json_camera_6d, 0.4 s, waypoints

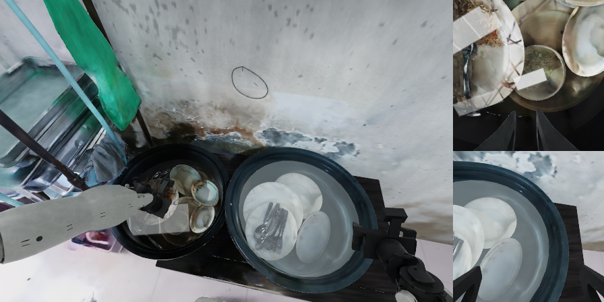R 403 209 615, 21 -27 94, 98 1 -21, 89. L -245 231 877, 11 45 89, 91 31 -27, 19. Base. Head 8 55. Camera 1723, 0 -58 -82
{"right": {"position": [0.403, 0.209, 0.615], "rotation": [-0.047, -0.964, -0.261, 0.977, 0.010, -0.213], "gripper": 0.089}, "left": {"position": [-0.245, 0.231, 0.877], "rotation": [0.395, -0.838, 0.377, 0.912, 0.309, -0.270], "gripper": 0.019}, "base": [0.000, 0.000, 0.000], "head": [0.142, 0.965]}

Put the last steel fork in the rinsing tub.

{"right": {"position": [0.403, 0.209, 0.616], "rotation": [-0.047, -0.964, -0.261, 0.977, 0.010, -0.213], "gripper": 0.089}, "left": {"position": [-0.325, 0.238, 0.910], "rotation": [0.476, -0.791, 0.385, 0.867, 0.347, -0.359], "gripper": 0.020}, "base": [0.000, 0.000, 0.000], "head": [0.142, 0.966]}
